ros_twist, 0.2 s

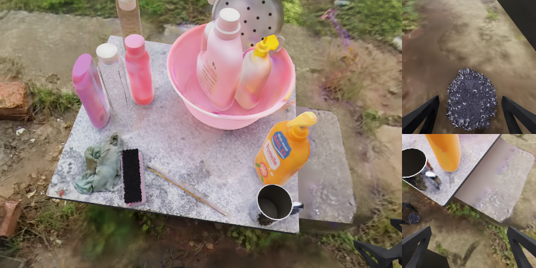R 376 -299 139, 62 25 -75, 36 -93 -1, 99. L 304 54 -265, -11 -83 -55, -99 12 1, 81. Camera 303 108 690, 49 -11 -86, -8 -99 8

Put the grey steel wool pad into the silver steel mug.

right_twist: {linear: {x: 0.000, y: 0.000, z: 0.000}, angular: {x: 0.00, y: 0.00, z: 0.00}}
right_gripper: {position: 0.099}
left_twist: {linear: {x: 0.000, y: 0.000, z: 0.000}, angular: {x: 0.00, y: 0.00, z: 0.00}}
left_gripper: {position: 0.081}
